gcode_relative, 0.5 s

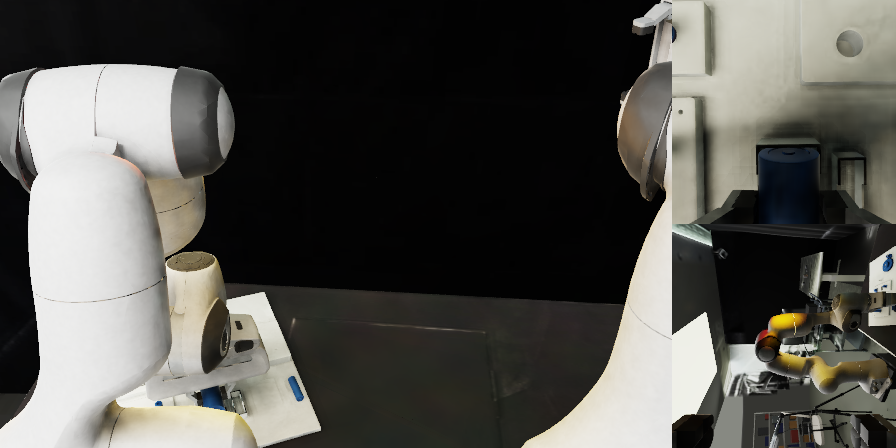R 401 -310 615, -40 91 -10, 4 -10 -99, 78. L 366 269 44, 0 0 -100, 36 -93 0, 32. Camera -387 31 880, 84 3 -54, 4 -100 0

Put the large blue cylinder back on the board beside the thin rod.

T2 G91 G1 X0.9 Y-0.1 Z13.8 A0.0 B0.0 C0.0 S23.5
